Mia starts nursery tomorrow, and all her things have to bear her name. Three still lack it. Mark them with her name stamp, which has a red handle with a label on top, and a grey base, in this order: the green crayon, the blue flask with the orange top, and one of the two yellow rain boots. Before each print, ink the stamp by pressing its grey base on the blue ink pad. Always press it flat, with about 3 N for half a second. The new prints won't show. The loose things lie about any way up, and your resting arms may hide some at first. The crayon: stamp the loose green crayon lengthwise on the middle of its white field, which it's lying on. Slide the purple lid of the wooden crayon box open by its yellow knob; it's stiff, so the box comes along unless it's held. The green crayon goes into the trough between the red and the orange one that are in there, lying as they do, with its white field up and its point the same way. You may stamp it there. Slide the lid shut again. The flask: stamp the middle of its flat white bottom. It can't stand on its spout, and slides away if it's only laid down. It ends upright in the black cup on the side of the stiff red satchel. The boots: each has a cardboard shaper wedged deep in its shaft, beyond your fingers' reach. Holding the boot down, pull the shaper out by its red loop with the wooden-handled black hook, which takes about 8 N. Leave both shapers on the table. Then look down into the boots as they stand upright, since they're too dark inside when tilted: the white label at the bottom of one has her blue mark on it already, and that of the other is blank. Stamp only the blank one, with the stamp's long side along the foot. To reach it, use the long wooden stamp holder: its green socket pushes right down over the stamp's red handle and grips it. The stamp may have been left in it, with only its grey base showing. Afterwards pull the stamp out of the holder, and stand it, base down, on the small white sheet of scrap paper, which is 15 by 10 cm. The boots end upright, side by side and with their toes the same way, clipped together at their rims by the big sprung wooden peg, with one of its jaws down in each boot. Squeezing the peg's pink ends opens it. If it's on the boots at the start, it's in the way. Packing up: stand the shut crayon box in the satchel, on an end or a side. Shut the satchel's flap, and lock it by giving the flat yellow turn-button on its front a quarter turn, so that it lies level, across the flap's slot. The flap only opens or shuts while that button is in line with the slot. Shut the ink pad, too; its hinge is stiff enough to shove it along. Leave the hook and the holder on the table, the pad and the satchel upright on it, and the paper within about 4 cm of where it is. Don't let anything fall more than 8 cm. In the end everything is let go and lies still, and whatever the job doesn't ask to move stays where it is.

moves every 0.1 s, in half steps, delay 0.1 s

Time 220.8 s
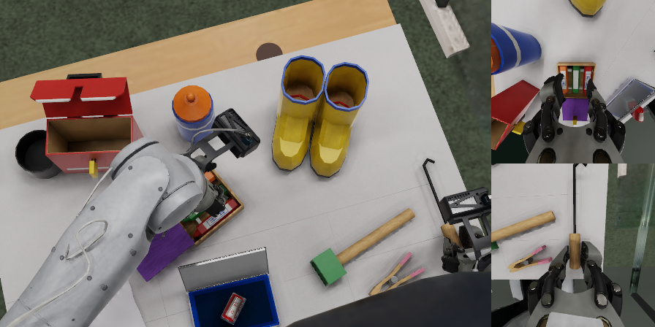C575 R587752288485584553597502525021e646641251 L492744305527594523568499426036e433677226

R469408612508540525490 L602478559530492467487
R461412624509540527490 L600480559530492467482
R458412623509536527490 L598482558530490467488
R456412621506538531490 L586484549524490471490
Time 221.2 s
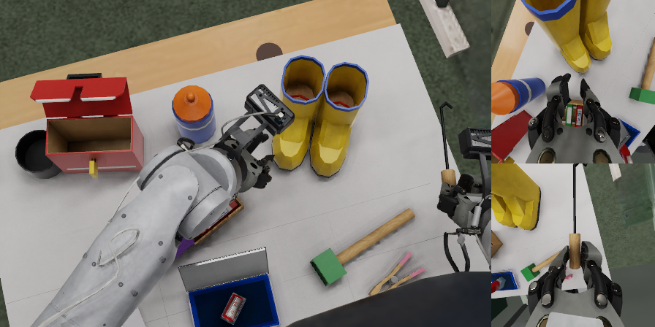C575 R581734310486580559598521495021e647637250 L515738320548573548573498431010e441682225

R453410618505542533490 L572488541519492476500
R441408608501548540490 L548494528513496485493
R430408597495550546490 L529500516509498490500
R426410587494548550490e471508546 L512502508504498495500
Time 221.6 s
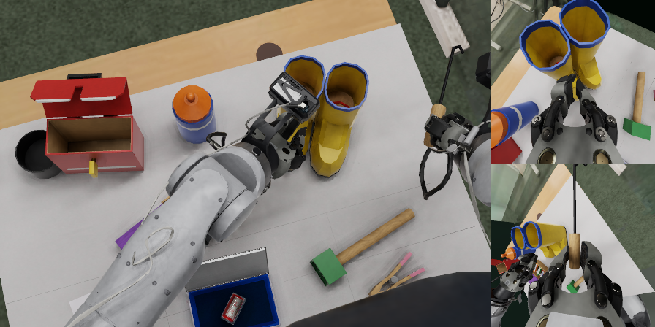C575 R572720327487578562584542465021e644636257 L525736326554562557574496433000e447684226

R426412581494548550490e469510543 L504504499
R426422571489550553490
R425422568489550553490
R427420569490550551490
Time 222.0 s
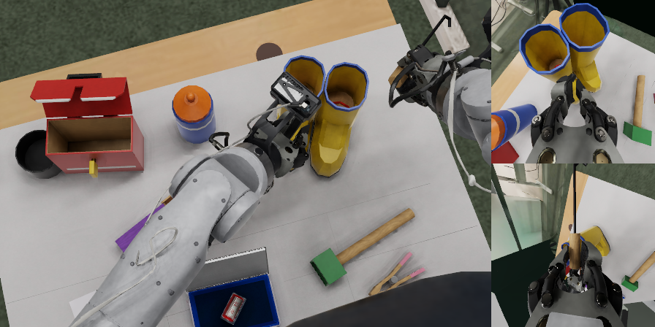C575 R558705341481576562545563436021e637637266 L526736327554561558575496434000e448685226

R427420567488548551490
R429430555483542553490
R430440543480540557490
R440460523473532559490e479522515
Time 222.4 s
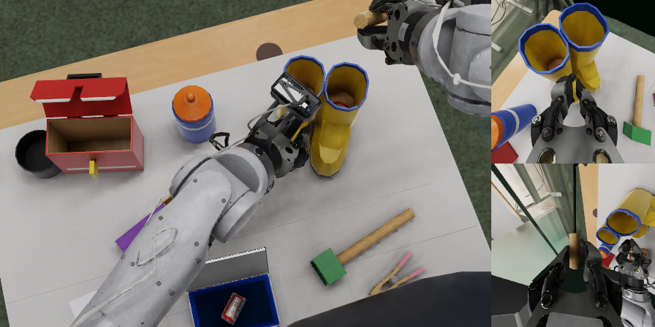C575 R544691352473575560495561421021e630637274 L526736327555561558575496434000e448685226

R444476507467524559490e491530504
R452488495464520563490
R453492489464518563490
R466498488467514551490
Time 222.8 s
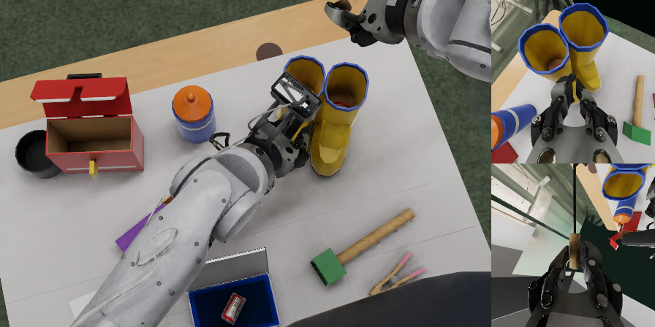C575 R531686352449571548460530413021e628642275 L526736327555561558575496434000e448685226

R475500493474512543490
R483498495483508531490e501534490
R492502498489506518490e498534491
R494502498493502509490
